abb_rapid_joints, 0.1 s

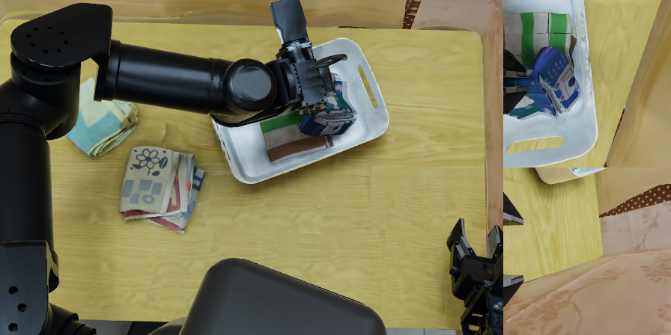R joints 43 -21 -13 -141 -24 42 1, 330 -286 186, 81 14 -58, 16 -99 -1, 51. L joints -66 31 -97 -96 152 -17 64, 466 50 154, 23 -8 -97, 55 -81 20, 9. Camera 149 39 1168, 15 6 -99, 36 -93 0
T_ROB_R: MoveAbsJ [43.2,-20.8,-13.2,-140.9,-23.7,42.2,1.4], vmax, fine, tool0;
T_ROB_R: g_MoveTo 50.8;
T_ROB_L: MoveAbsJ [-66.4,31.2,-96.5,-96.4,152.3,-17.1,63.9], vmax, fine, tool0;
T_ROB_L: g_MoveTo 9.3;

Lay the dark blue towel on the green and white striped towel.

T_ROB_R: g_MoveTo 50.3;
T_ROB_L: MoveAbsJ [-61.1,36.3,-96.2,-99.2,148.1,-16.3,62.5], vmax, fine, tool0;
T_ROB_L: g_MoveTo 0.0;
